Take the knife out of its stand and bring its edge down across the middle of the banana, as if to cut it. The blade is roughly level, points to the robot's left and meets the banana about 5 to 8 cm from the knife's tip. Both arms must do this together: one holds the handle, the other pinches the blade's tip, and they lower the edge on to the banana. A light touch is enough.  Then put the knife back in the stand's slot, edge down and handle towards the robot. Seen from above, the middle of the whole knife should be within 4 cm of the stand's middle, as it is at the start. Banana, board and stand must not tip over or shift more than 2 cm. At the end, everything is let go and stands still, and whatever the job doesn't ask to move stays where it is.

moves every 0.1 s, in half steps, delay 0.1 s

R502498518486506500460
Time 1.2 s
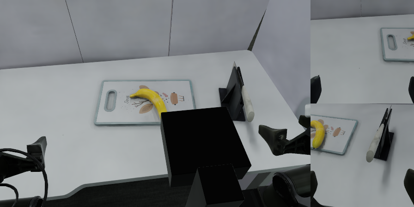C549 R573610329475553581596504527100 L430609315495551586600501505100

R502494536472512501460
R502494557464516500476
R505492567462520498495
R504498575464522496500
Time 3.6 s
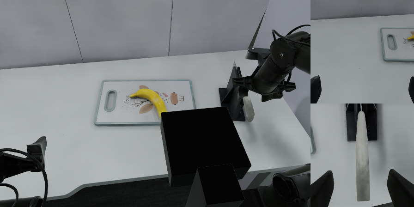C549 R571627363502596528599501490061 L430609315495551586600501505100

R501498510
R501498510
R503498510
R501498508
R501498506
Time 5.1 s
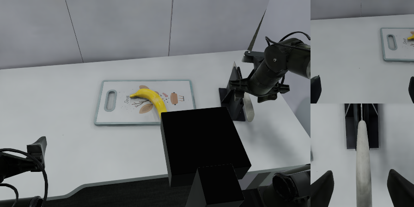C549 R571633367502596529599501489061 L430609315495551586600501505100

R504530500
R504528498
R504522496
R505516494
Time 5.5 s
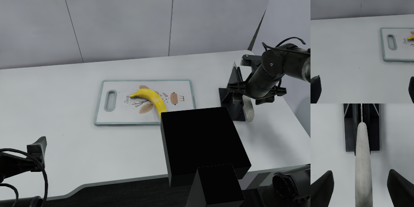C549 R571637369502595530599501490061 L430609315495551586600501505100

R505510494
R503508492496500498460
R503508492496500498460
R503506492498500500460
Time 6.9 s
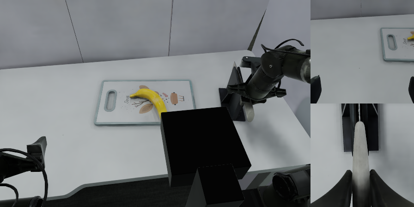C549 R572638368503596529599500489018 L430609315495551586600501505100

R498486500
R498486502
R498488502
R498488502
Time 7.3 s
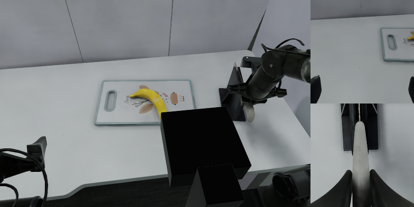C549 R572638368503596528599500489018 L430609315495551586600501505100

R498488504
R497490506
R497492506
R497494506
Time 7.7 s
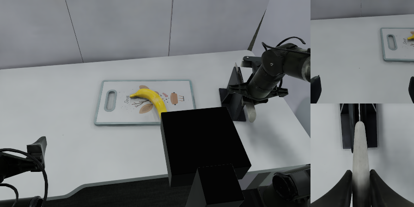C549 R572637367504596527599499489018 L430609315495551586600501505100

R497496506
R497496506
R497496506
R500498504
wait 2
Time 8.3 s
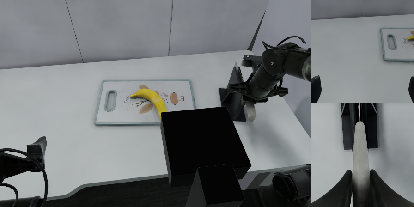C549 R572637368503596528599500489018 L430609315495551586600501505100

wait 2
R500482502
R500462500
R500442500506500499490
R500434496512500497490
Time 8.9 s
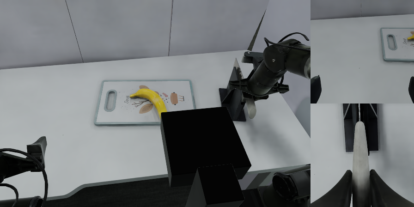C549 R572633369503595530599501489018 L430609315495551586600501505100

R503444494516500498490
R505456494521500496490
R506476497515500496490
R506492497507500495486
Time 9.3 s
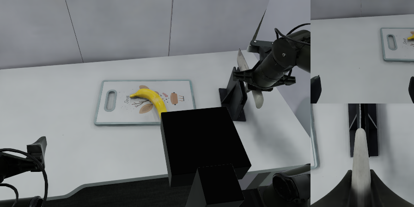C549 R571623369502592540599502490013 L430609315495551586600501505100

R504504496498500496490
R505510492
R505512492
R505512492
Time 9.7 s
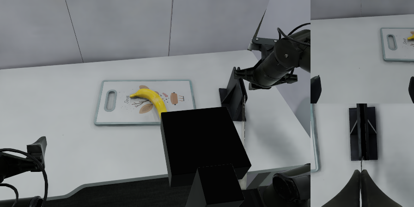C549 R571622369502590543599502490000 L430609315495551586600501505100

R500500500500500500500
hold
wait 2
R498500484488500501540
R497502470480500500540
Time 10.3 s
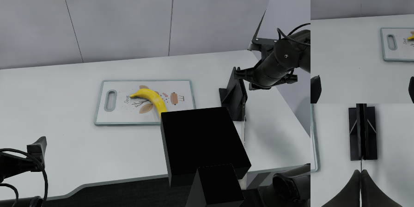C549 R572622369503590543599502490006 L430609315495551586600501505100

R496502461476500501540
R495502469480500502538
R495502475482500502524
R496502477482500500509
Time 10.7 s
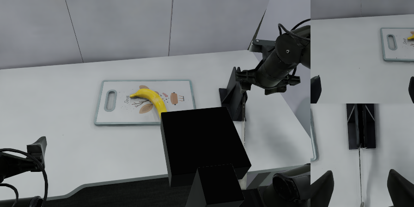C549 R572622365503594534599501489065 L430609315495551586600501505100

R497504475482500500500
R495504475482498500500
R495504475482498502500
R492504477482498502500
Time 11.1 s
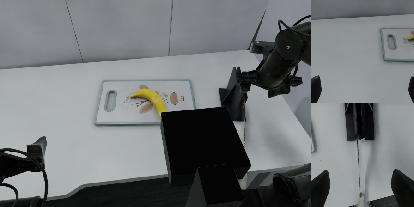C549 R572621361503596527599500489069 L430609315495551586600501505100

R494504481486500502500
R495504487490500501500
R497504494494500501500
R496504496
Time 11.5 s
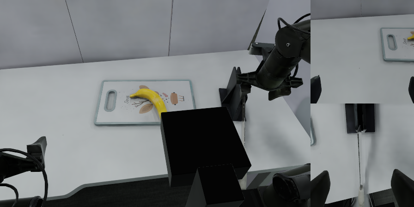C549 R571621359503597523599500489069 L430609315495551586600501505100

R496502496
R498502496
R498502498
hold
hold
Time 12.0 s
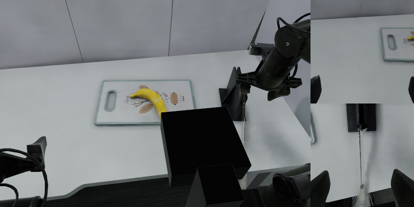C549 R571622359502598521599500490069 L430609315495551586600501505100

hold
hold
R498526484504500496480
R495550467507498495480
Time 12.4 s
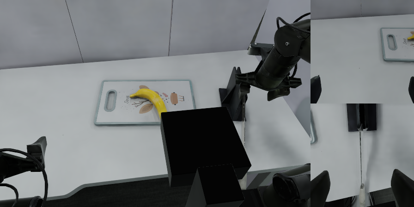C549 R570622359502598521599500490065 L430609315495551586600501505100

R497546472507500495491
R499548474513500493500
R497552472517500494500
R498542480515500496500
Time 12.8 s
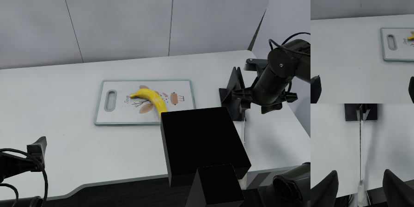C549 R570631352505598521600497491050 L430609315495551586600501505100

R498546478517500494500
R495554473519500494500
R498542480515500496500
R498542480514500498500
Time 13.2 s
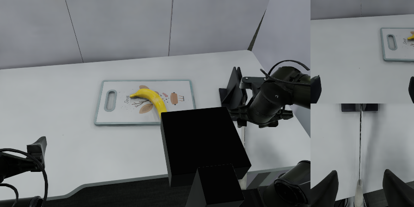C549 R569639347509596527599493491050 L430609315495551586600501505100

R496540481514498498500
R494542477514498498500
R497528488512500497500
R497522492510500499500
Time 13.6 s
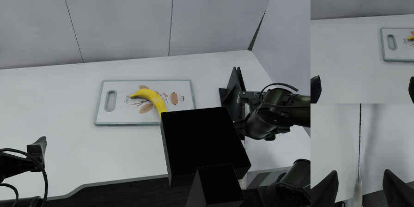C549 R569646343512594531599491491050 L430609315495551586600501505100

R497522492510500499500
R497524490508498499500
R499522490506498499500
R499520492506498499500
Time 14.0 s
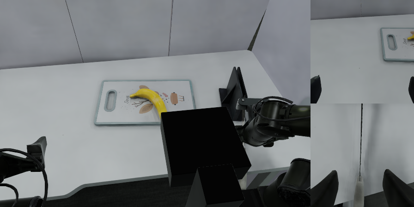C549 R568649341512593535599491490050 L430609315495551586600501505100

R499520492
R499520492
R499520492504498498500
R500516496
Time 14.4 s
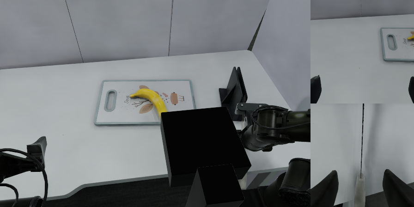C549 R568652339513592537599490490050 L430609315495551586600501505100

R502510498
R502506500
R502504500
R502504500
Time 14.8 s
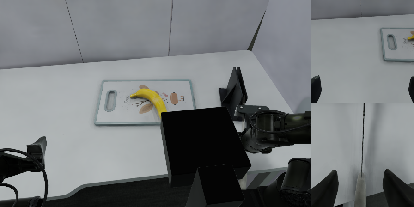C549 R568653339513592538599490489050 L430609315495551586600501505100

R502504500
R502504500
hold
hold
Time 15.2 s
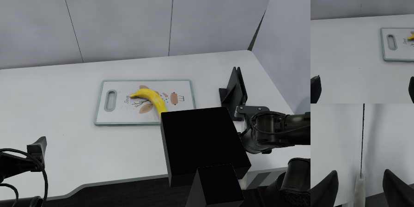C549 R568653339513591538599490490050 L430609315495551586600501505100

hold
hold
R501518492
R499532488
R500538486
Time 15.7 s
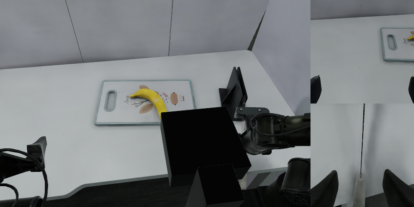C549 R568655338513591538599489491050 L430609315495551586600501505100

R499524492
R499520494
R501518494
R501520492
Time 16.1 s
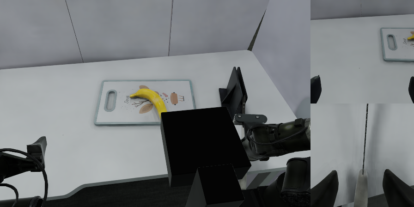C549 R568659337513591539599490491050 L430609315495551586600501505100

R501518494
R501514494
R503514494
R503514494
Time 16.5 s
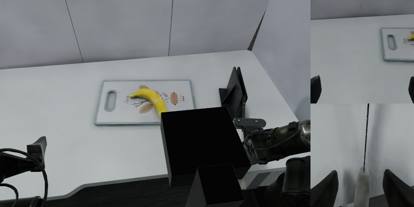C549 R568662336512591539599490491050 L430609315495551586600501505100

R502512496
R502508498
hold
R502502498500500500460
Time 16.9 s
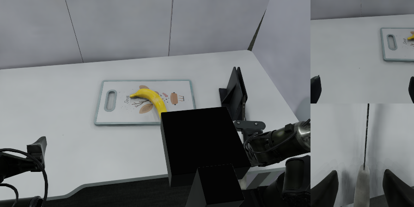C549 R568664335512591539599491491050 L430609315495551586600501505100

R502500498500500498460
R504500498500500498465
R502500500500500498484
R504500500500500498486
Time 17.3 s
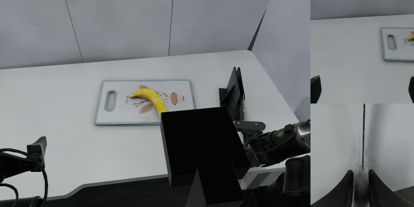C549 R568664335512591539599491491015 L430609315495551586600501505100

R504500500500500498486
R502500500500500498486
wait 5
R503490508
R504480517
R507470527
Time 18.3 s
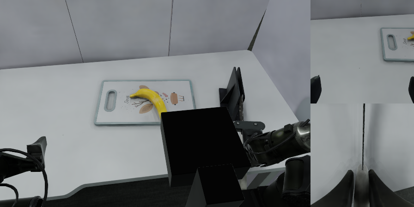C549 R568664335513591538599489492015 L430609315495551586600501505100

R500462536
R493458544503502506490
R491454545503502506490
R490448541503502506490
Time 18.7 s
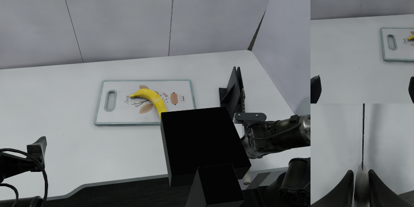C549 R570659340515592537599487492015 L430609315495551586600501505100

R488440535503502506490
R487434527503502506490
R488428521503502506490
R488446515503502506490
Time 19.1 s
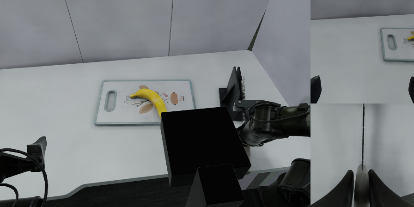C549 R569652344515592537599487492015 L430609315495551586600501505100

R491466509503500506490
R491482507503502506490
R491484509505502507490
R489484511505502509490
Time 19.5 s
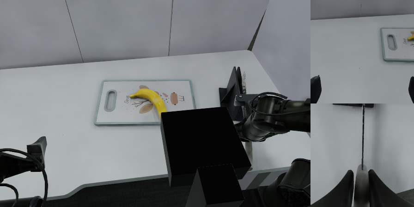C549 R569648344516592536599486492015 L430609315495551586600501505100

R489486511505502509490
R489488509505500507490
R493492505
R494496503
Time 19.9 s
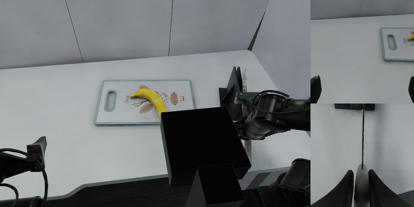C549 R569647345514592538599488491015 L430609315495551586600501505100

R496498504
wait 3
R501470512498500500490
R503438526
R507428549491500505490
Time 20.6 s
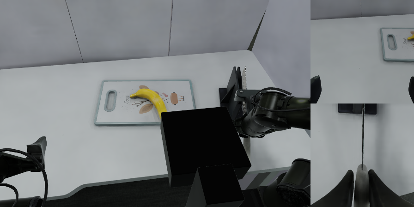C549 R567644347512591539599490491015 L430609315495551586600501505100

R513438562483500506490
R513454570477498508490
R511468570475496507490
R507482551479496506490
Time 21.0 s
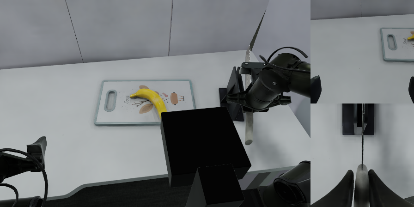C549 R569632359509594533599494490015 L430609315495551586600501505100

R505492551481496508490
R504500553481498510490
R504502553481498510490
R502504534487498507490
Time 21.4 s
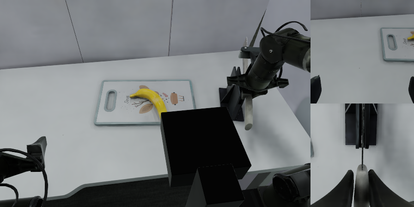C549 R570630368504597523600498491015 L430609315495551586600501505100

R501504526487498505490
R501506524489500505490
R501506526489500505490
R502506522489500505490
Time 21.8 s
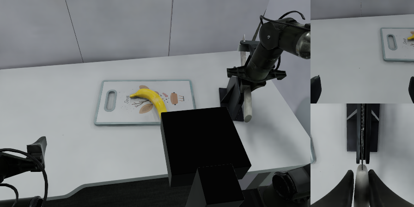C549 R570630374502598518600500492015 L430609315495551586600501505100

R500506518491500505490
R500504514491500505490
R500504514491500505490
R500506514491498505490
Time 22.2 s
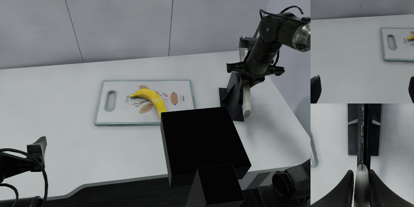C549 R571630378500599515600502492015 L430609315495551586600501505100

R501506512494498503490
R499506506
R498504502
R498504498
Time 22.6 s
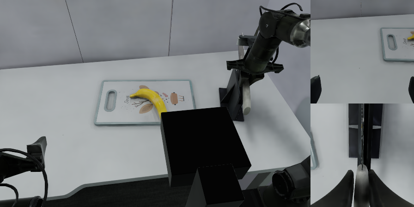C549 R571630380499599513600502492015 L430609315495551586600501505100

R498504498
R498506498
R498506498
R498504498
hold
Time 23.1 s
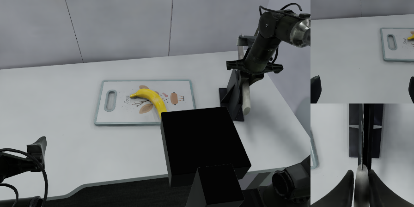C549 R571630380498599512600503492015 L430609315495551586600501505100

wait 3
R504502500498502500490
R506504501498504498490
R504510500492504497490
R502516498488502499490
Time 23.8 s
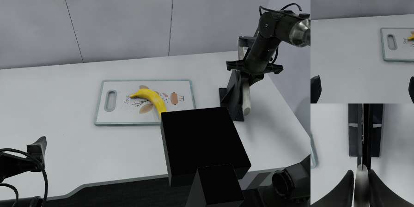C549 R571631380498599511600503492015 L430609315495551586600501505100

R500522498482502500490
R500526496480502502490
R500520496484502502490
R500516496486500502490
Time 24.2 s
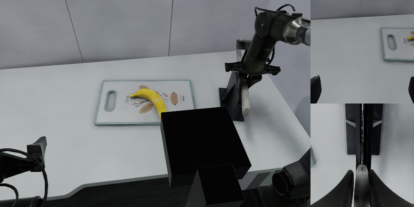C549 R571634380498600502600502491015 L430609315495551586600501505100

R500514496488500501490
R500516496486500500490
R500512496488500501490
R500512496490500501490
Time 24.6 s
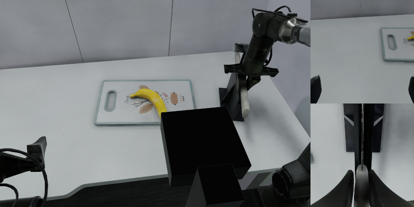C549 R571637380497600495600502490015 L430609315495551586600501505100

R498514496490500503490
R498510496492500501490
R498508496494500501490
R498508496
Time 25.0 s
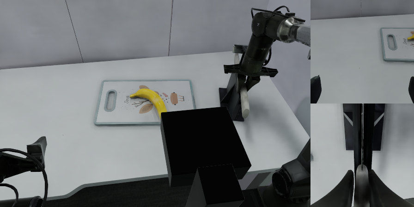C549 R571637380497600491599503490015 L430609315495551586600501505100

R498510496
R498510498
R498508498
R500508496
R500508496
R500508498
R500508496
R500506496
R500506496
R500506496
R500506496
R498506496
R500506496
R500504496
R498502496
R498502496498500500521
R500502498498500500521
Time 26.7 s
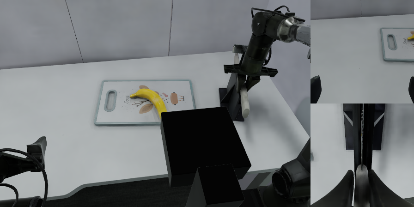C549 R571637380496599490599503490017 L430609315495551586600501505100

R500502498498500500516
R506504497
R506504497
R506504497
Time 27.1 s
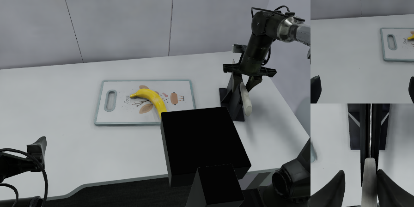C549 R570637380494599490599505490034 L430609315495551586600501505100

R506504497
R503488486515502494526
R503472474529504491526
R501456468543506491513
R492434481555504492500
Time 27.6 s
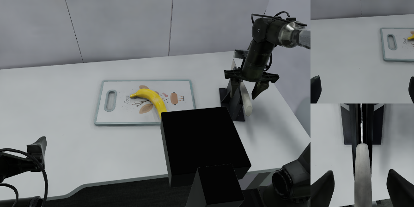C549 R572638375498600493599501489060 L430609315495551586600501505100

R490428483559504494500
R490428483559506494500
R493444493544504499500
R493458505528504501500
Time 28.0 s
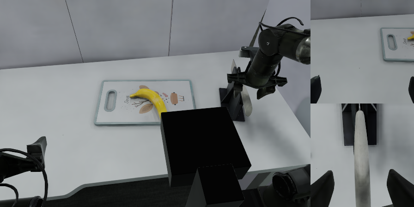C549 R571632369504598519599498487060 L430609315495551586600501505100

R493470511518500502500
R493472511514500503500
R493472509512500503500
R493472509512500503500
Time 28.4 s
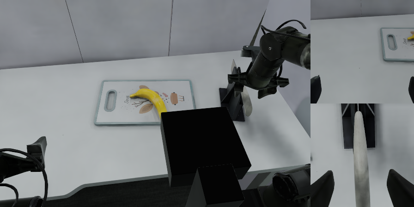C549 R571630369505597523599498486060 L430609315495551586600501505100

R493476509510500503500
R495482510508500503500
R497488508
R500494504
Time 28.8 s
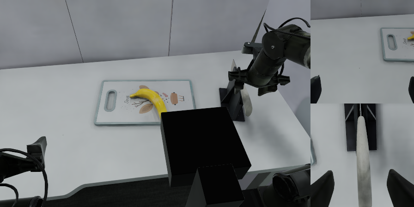C549 R570628370504596527599500486060 L430609315495551586600501505100

hold
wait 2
R502522504
R503540506
R506554505498498500500
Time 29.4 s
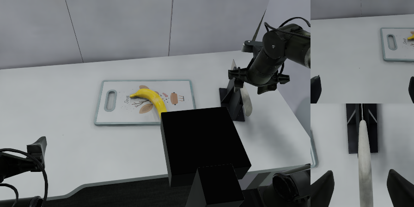C549 R570628371503596529599501487060 L430609315495551586600501505100

R508554501
R508550499
R508542499
R508538497
